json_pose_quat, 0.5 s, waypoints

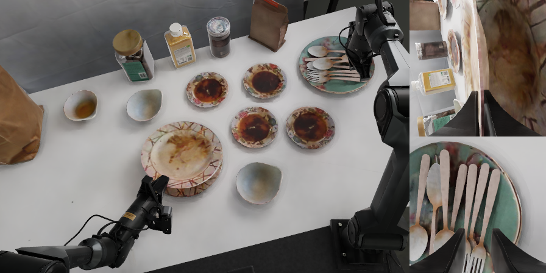R 444 -466 110, 19 -19 -96, -96 18 -22, 23. L 258 130 79, 71 -57 -41, -32 26 -91, 2. Camera -19 -13 838, 44 1 -90, -23 -97 -12
{"right": {"position": [0.444, -0.466, 0.110], "rotation": [0.013, -0.628, 0.766, -0.135], "gripper": 0.023}, "left": {"position": [0.258, 0.130, 0.079], "rotation": [0.236, -0.365, 0.757, -0.488], "gripper": 0.002}}

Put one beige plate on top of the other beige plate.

{"right": {"position": [0.432, -0.462, 0.108], "rotation": [0.050, -0.628, 0.754, -0.186], "gripper": 0.079}, "left": {"position": [0.260, 0.129, 0.064], "rotation": [0.200, -0.387, 0.797, -0.419], "gripper": 0.050}}
